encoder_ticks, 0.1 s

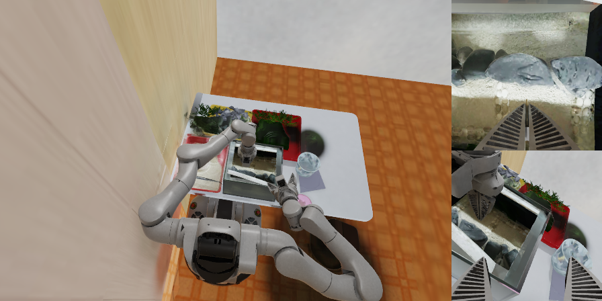R joints -139 -61 65 -167 114 -64 -56, 365 -271 255, 75 0 -66, 32 -87 36, 119. L joints 4 -25 -93 11 -157 -54 -71, 522 -100 98, 5 -5 -100, 2 100 -4, 1. Camera -177 -24 1373, 52 4 -85, 10 -99 2
468,1348,2785,151,3340,1324,1415,119,2091,1768,990,2172,267,1439,1240,1

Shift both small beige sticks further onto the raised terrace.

468,1348,2785,151,3340,1324,1415,119,2095,1768,995,2173,270,1439,1245,0
